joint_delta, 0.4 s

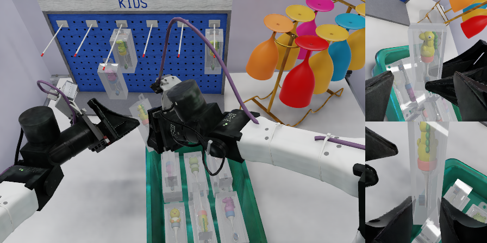R joints 50 99 76 -9 -1 18, 301 90 194, 53 67 -52, 65 -71 -27, 29. L joints -5 58 33 14 30 -45, 311 163 227, 79 -59 -19, -26 -60 76, 83. Camera -122 -4 751, 65 5 -76, 2 -100 -4

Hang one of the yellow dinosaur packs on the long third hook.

R501500494521500499488 L492501507502505504499
